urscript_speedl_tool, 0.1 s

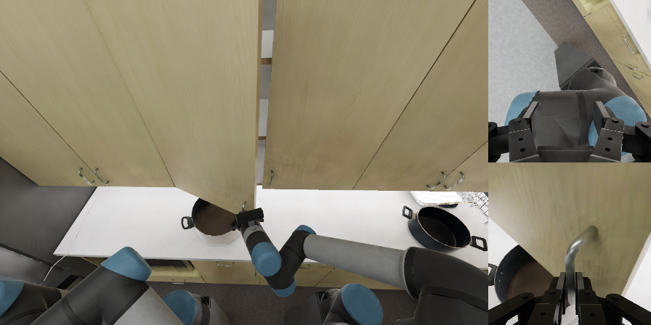R -21 732 390, -24 57 79, 96 1 29, 8. L -375 644 55, 11 99 5, 63 -10 77, 50. Camera 1161, -2 73 68, 100 2 0

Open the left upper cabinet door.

speedl(in_tool([0.000, 0.000, 0.000, 0.00, 0.00, 0.00]), a=5) # right
rq_move(247) # right
speedl(in_tool([0.000, 0.000, 0.000, 0.00, 0.00, 0.00]), a=5) # left
rq_move(105) # left
